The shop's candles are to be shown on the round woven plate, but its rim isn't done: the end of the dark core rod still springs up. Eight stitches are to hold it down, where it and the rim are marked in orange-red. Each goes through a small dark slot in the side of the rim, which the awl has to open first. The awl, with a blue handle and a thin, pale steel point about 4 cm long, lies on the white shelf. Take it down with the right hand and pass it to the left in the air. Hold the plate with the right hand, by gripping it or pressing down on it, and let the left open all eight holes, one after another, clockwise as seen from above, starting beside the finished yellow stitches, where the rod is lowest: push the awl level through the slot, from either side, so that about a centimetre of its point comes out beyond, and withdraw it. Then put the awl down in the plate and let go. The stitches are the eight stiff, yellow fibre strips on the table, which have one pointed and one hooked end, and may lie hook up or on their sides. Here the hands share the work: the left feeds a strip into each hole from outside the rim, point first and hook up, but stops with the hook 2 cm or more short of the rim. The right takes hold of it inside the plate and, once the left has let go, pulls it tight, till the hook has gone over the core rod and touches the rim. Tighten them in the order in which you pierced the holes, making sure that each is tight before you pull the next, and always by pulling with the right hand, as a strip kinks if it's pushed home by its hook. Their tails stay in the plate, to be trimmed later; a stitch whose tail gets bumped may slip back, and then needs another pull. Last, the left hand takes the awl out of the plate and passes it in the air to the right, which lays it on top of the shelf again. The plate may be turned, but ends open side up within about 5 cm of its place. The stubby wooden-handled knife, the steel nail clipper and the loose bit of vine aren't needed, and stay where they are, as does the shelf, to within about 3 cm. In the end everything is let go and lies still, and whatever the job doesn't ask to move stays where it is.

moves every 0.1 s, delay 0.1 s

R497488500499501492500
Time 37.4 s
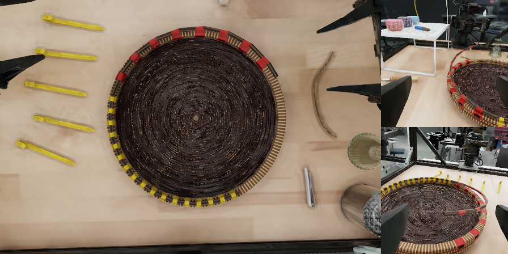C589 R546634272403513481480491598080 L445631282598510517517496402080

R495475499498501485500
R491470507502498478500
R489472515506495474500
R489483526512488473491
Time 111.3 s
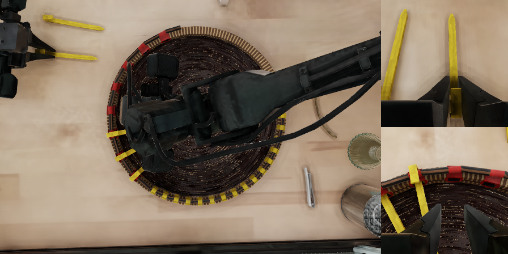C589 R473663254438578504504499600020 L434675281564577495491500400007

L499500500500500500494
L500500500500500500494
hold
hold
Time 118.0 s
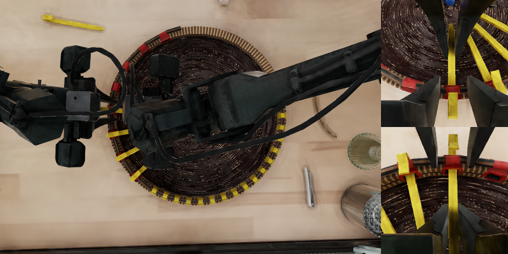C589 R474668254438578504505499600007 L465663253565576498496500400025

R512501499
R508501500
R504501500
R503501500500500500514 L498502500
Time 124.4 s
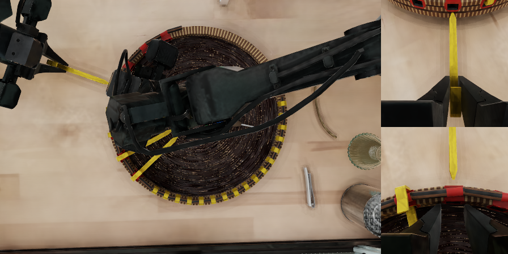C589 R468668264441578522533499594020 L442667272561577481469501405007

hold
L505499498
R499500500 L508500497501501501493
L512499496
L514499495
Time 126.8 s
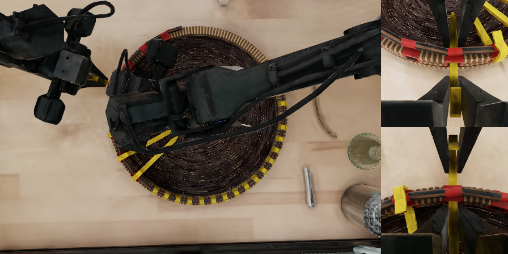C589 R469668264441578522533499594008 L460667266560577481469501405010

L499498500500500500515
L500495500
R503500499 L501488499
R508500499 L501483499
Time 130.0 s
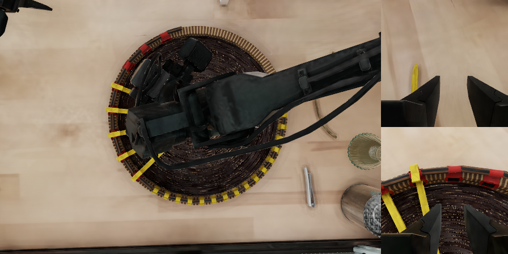C589 R479662269449578537558499582020 L435664307561577484476499403026

L484511533
L494514515
L501508504
L501501503
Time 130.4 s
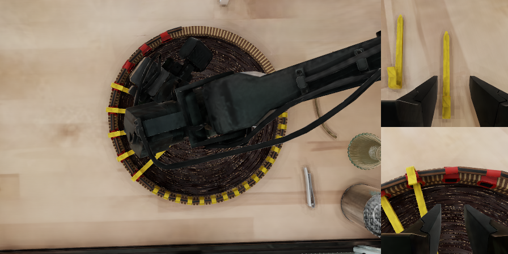C589 R479662269449578537558499582020 L430668315562577485477500403029

L501498502
L501499502
L502498502
L501498502
L501498502
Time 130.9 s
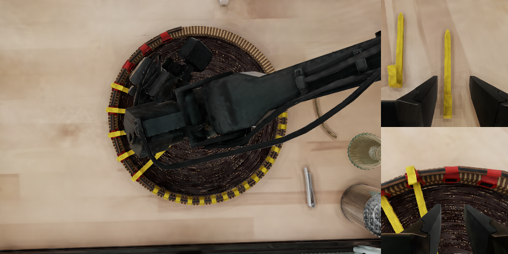C589 R479663269449578537558499582020 L430669315562577485477500403029

hold
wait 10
L499508501
L498517503
L497518503500500500493
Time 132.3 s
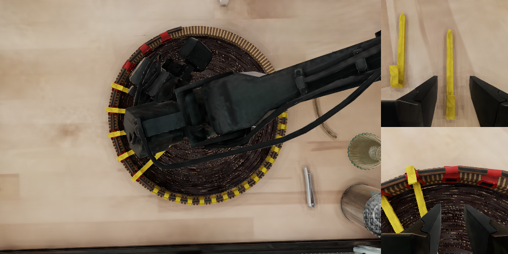C589 R479663269449578537558499582020 L430671316562577486477501403029

L498514502499500500493
L499509500499500500488
L500507500500500500492
L500504499500500500480
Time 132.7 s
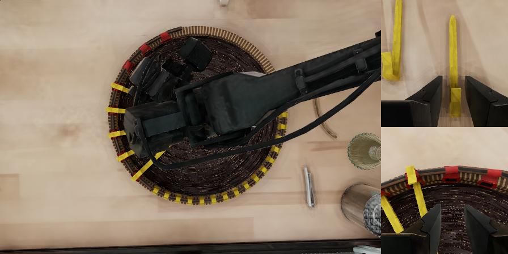C589 R479663269449578537558499582020 L430675316563577486477500403017

L500502499500500500483
L500501500500500501493
L500500499500500501494
L500500499500500500494
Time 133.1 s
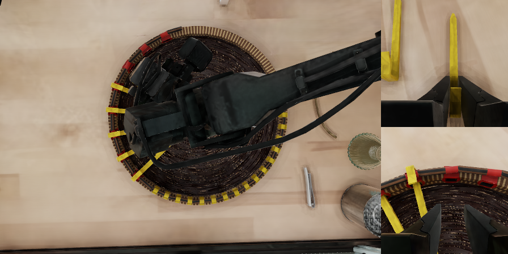C589 R479663269449578537558499582020 L430675316563577486477501403007

hold
hold
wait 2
R498503502 L500492500
R495505503 L500483500
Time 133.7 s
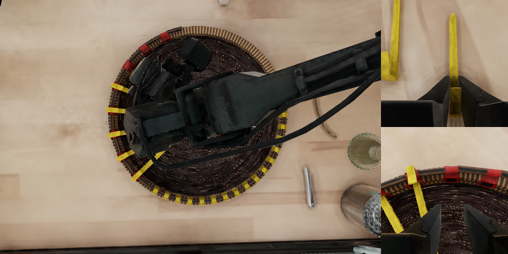C589 R479663269449578537558499582020 L430675316563577486477501403007

R491509506 L504475495500503500494
R489510507 L507472490500505500494
R490509506 L517481474500511500494
R491506505 L525492461500516500494
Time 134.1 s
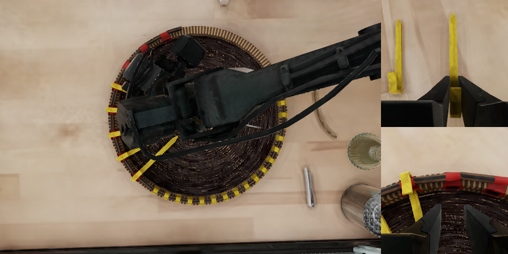C589 R476667271449578537558499582020 L433665311561577481470500405007

R493503505 L530497453500519499494
R495502503 L531497452500519499494
R497501502 L528499460500515500494
R498500501 L525502469500510500494
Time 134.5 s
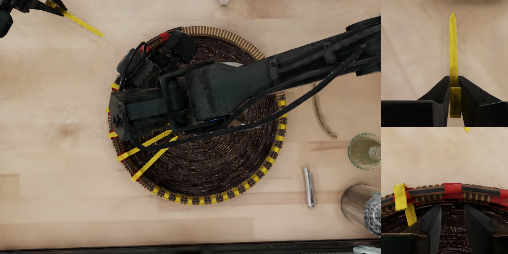C589 R473668273449578537558499582020 L445665293554577466447500415007

L519503482500504499494
L513504489
L506503496
L502501499
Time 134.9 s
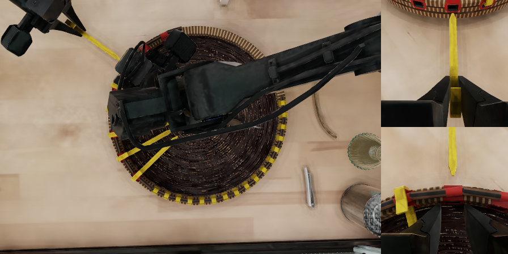C589 R473668273449578537558499582020 L450666288554576464444500417007

L500500500
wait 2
R499500500 L504501497501500501494
L507500494
L510500493
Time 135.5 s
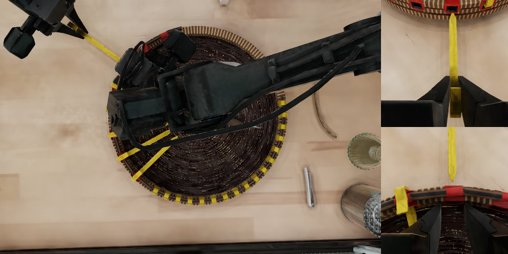C589 R473668273449578537558499582020 L451666287553577464444501417007

L512500492
L516499489
L519498486
L522499484
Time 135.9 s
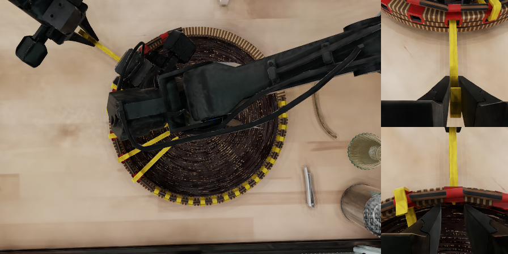C589 R473668273449578537557499582020 L458666282552578465444501417007

L523499484
L518499488
L513499491
R500499500500499501492 L507500496
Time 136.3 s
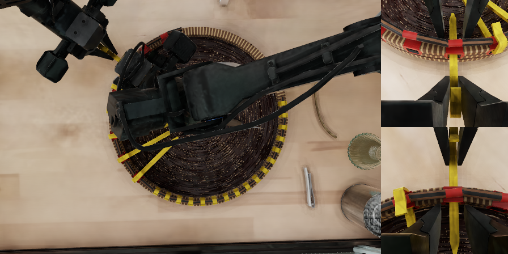C589 R473668273449578537558499582020 L464666278552578465444500417007

R500500500500499501492 L503500499
R501500499500500500482
R501500499500500499486
R500499500500499500494
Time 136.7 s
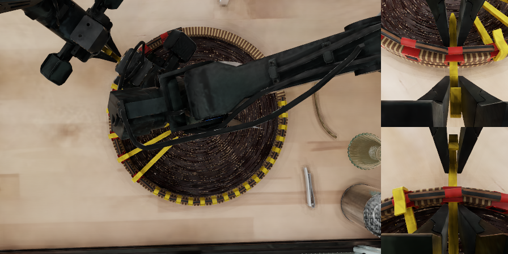C589 R473668273449578537557499582007 L466667277552578465444501417007

R500500500500500500494
R500500500500500500494
hold
hold
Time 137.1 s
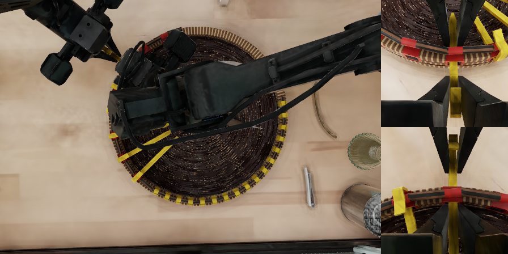C589 R473668273449578537557499582007 L466667277552578465444501417007

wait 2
L500499500500500499520
L500499500500500499520
L499498499500500500515
L499496499
